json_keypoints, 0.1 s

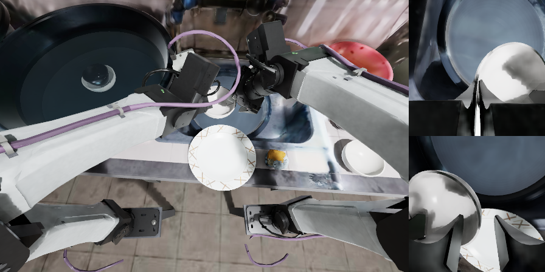R 331 -107 317, 46 14 -88, -34 -89 -31, 41. L 345 4 316, 75 -11 -65, 9 -96 27, 2. Camera 42 4 752, 39 -2 -92, -2 -100 2
{"right": {"points": [275.5, -123.4, 422.4, 340.9, -80.0, 326.7, 320.2, -134.3, 307.5]}, "left": {"points": [255.0, 17.5, 393.8, 345.9, -6.6, 318.6, 344.0, 14.4, 312.7]}}

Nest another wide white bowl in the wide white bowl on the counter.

{"right": {"points": [275.5, -123.4, 422.5, 340.1, -81.8, 326.0, 320.9, -132.3, 308.1]}, "left": {"points": [255.0, 17.4, 393.9, 345.9, -5.8, 318.4, 344.1, 13.4, 312.9]}}
